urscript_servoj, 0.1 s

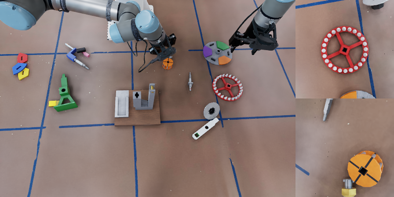R joints 17 -36 74 -62 121 68, 244 168 56, -30 39 -87, 25 -85 -47, 38. L joints -47 -83 -124 -96 -121 -41, 360 472 165, -2 3 -100, -20 -98 -2, 88. Camera 863 -5 804, -43 7 -90, 7 100 4
servoj([0.2924, -0.6236, 1.2843, -1.0847, 2.1160, 1.1802]) # right
rq_move(145) # right
servoj([-0.8248, -1.4433, -2.1720, -1.6807, -2.1181, -0.7209]) # left
rq_move(0) # left

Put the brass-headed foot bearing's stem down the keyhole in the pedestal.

servoj([0.2823, -0.6131, 1.2532, -1.0615, 2.1069, 1.1851]) # right
rq_move(143) # right
rq_move(2) # left
